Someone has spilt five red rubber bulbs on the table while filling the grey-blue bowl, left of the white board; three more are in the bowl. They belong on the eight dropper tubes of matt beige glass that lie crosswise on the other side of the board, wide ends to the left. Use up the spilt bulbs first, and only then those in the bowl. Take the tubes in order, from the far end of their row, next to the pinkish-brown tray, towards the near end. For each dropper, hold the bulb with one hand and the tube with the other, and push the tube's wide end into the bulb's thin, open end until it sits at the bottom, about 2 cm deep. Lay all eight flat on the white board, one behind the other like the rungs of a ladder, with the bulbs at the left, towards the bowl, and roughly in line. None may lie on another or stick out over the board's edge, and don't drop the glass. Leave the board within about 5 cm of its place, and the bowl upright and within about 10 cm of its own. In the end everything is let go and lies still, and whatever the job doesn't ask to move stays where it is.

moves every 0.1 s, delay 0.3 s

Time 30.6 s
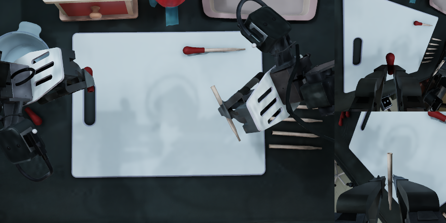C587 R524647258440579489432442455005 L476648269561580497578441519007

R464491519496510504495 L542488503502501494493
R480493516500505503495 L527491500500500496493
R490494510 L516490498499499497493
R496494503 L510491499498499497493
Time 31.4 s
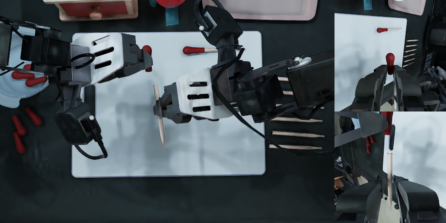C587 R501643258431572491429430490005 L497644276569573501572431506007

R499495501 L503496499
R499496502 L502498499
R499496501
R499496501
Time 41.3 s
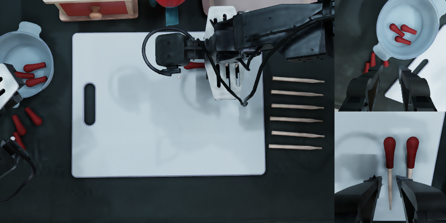C587 R528676282494600500503500400015 L439659261516599503580485559024

R569468496495505513500
R577479495495506513500
R577498496495506511500
R572511495495506509500
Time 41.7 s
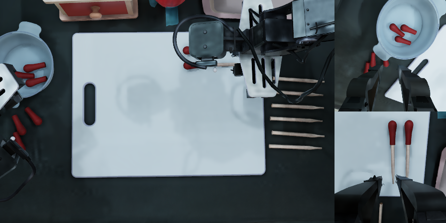C587 R538662281481598497501498400015 L439659261516599503580485559024

R537524497496504496500
R504530499497502484500
R495524500498501485500
R495511501500501493500
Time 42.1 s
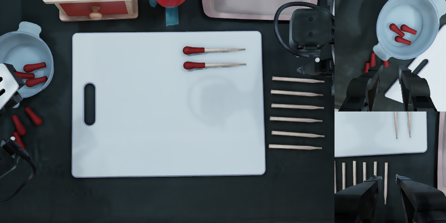C587 R564660280467594492496490401015 L439659261516599503580485559024

R499505501500501497500
R499503501
R499502501
R500503501
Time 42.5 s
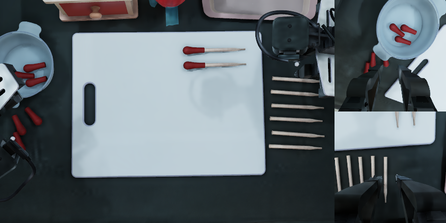C587 R563665280479598492495490401015 L439659261516599503580485559024

R500502501
hold
hold
hold
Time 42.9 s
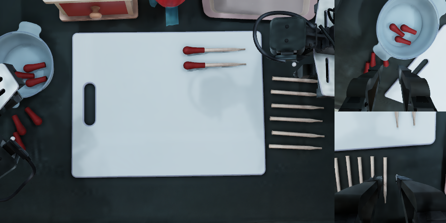C587 R562666280481598492495491401015 L439659261516599503580485559024

hold
R505505493503500500500 L504511493499500503500
R509511484505500500500 L508523486497500505500
R511518484505498495500 L508530484497500507500
R510523490504497491500 L506532487498500508500
R507522499503499489500 L503527493500499508500
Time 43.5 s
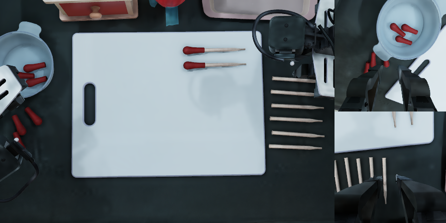C587 R563667279480598494491492401015 L440662260514599503580487559024

R505519499502499490500 L501523498502499508500
R502514499502498493500 L499518500502500506500
R501511499501498494500 L500514500502500505500
R501508499501499496500 L500510500501500504500
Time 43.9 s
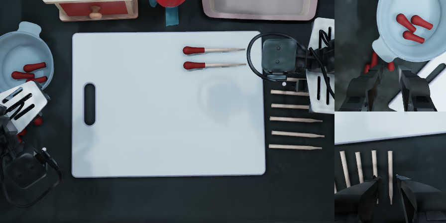C587 R565674276490600498491497400015 L442672257504600502581496559024

R500506499501499497500 L500507500501500503500
R501505499501499497500 L499505500
R501504499500498497500 L499504500501500502500
R502502499500498498491 L500503499501500501485
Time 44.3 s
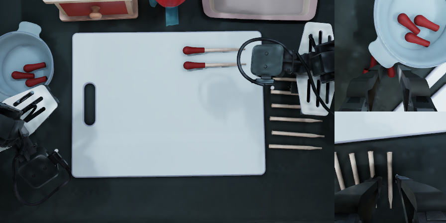C587 R565677276497600499491499400015 L442677257498600504581499559024

R501501500500499499491 L499501500500500501485
L499500499500500500492
hold
R502500500
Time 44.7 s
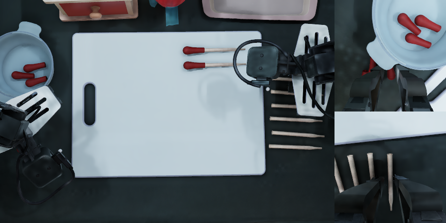C587 R565679276500600500491500400007 L442678257496600505581500559014

R502500500
R502500499500498500507
R502500500
hold
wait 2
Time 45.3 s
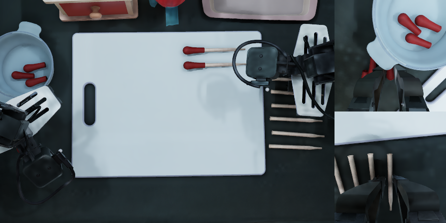C587 R565679276500600500492500400006 L442678257496600505581500559011

R501490500500501506490 L501486500497496494489
R500480500499501512494 L503473499493492488489
R489468494497507520495 L512464503488476483491
R479462489496512525495 L520461509484461481491
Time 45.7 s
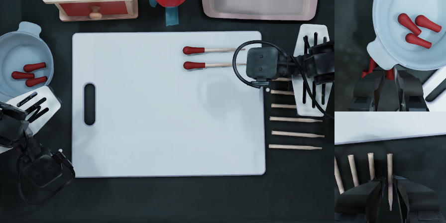C587 R565678276499600500493500400005 L442677257497600504580500560010

R466461482493518524495 L528465515481451483491
R458463478490521521495 L530470516480449486491
R450465477486525518495 L532475516479448489491
R445465476484526517495 L535476516477449490491
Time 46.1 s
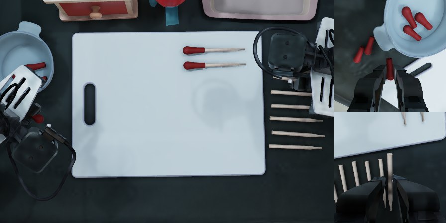C587 R561667273475597497482492402005 L448665257520598493555495583009

R442468476481528514495 L539476516476450491492
R441471476480528513495 L541476516474450491492
R439473478478529512495 L542477516473451492492
R439473477477527511495 L544478518472452493492
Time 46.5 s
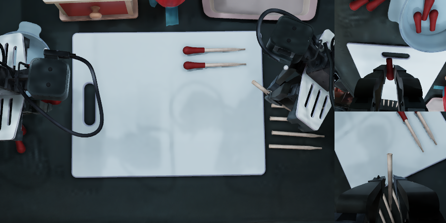C587 R545656265454588492454469417005 L458656262540591488493517598009

R437475480477525510495 L548479519470453493492
R436476483478524509495 L550480519469454493492
R441480495482521508495 L555482519468456493492
R445484505486518507495 L560484518469459494492
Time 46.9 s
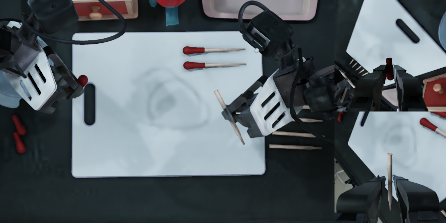C587 R523647256439578488432440458005 L474647268558580488437554557009

R458489514492513505495 L553489513479473495492
R468492518497508504495 L545494508489487497492
R481494512500504503495 L527498505496495498492
R489494506 L513499504
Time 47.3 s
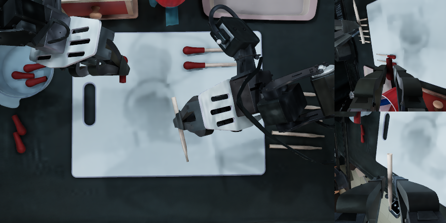C587 R506643255432573488429431487005 L493641274569572492428569498009

R493494501 L506499505
R494494500 L504499504
R494494500 L504499504
R495494500 L503499504
